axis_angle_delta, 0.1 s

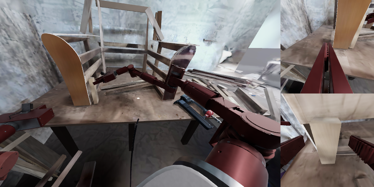R 814 -147 192, 32 87 -36, 91 -39 -13, 88. L 658 154 172, 92 -31 -25, -32 -95 0, 0. Base. Head -36 33. Camera 87 -31 508, 67 -52 -53, -58 -81 6

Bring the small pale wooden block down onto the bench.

right position: 0.4 0.3 -0.2; rotation: 0.26 -0.70 -0.66 0.2; gripper: 8.8
left position: 0.0 0.0 0.0; rotation: -0.39 0.92 -0.02 0.1
